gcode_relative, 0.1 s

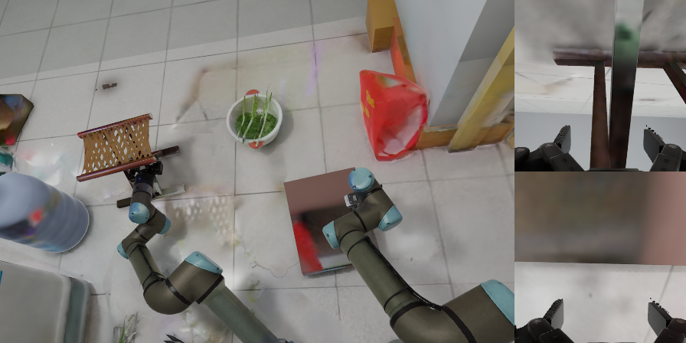R 518 -335 136, -2 -26 -97, 100 -6 0, 87. L 993 516 153, 94 -5 -33, 5 100 -2, 79. Camera 140 -46 1503, 43 7 -90, -23 -95 -19

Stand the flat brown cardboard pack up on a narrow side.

T1 G91 G1 X0.9 Y-0.5 Z-0.1
T2 G91 G1 X0.0 Y0.0 Z0.0 A0.0 B0.0 C0.0 S78.6
